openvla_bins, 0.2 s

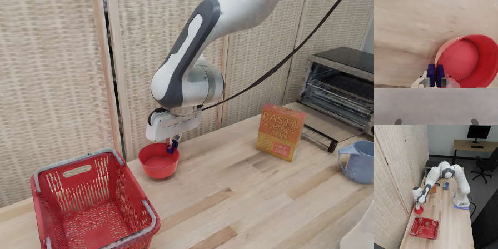R -44 72 853, -14 91 39, -64 22 -74, 2. Camera 560, 1 -86 -51

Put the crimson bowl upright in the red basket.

119 102 94 131 111 118 0
